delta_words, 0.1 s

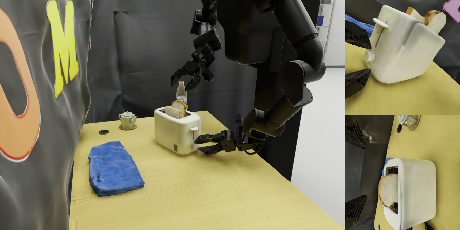R 14 377 1305, -60 64 -47, 62 2 -78, 95. L 107 576 1133, -89 33 31, 43 83 36, 45. Camera 618, 0 36 93, 100 0 0

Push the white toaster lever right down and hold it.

R right 0 close 1 L up 1 tipaway 0 open 1
